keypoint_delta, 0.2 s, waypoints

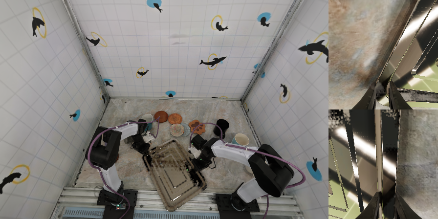R 177 845 277, -21 97 -14, 85 25 47, 17. L -134 846 371, 19 96 -20, 77 -28 -57, 14. Camera 864, -1 75 66, 100 1 0

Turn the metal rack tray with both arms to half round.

R495495545520502490487495481 L478492472506504533524497510
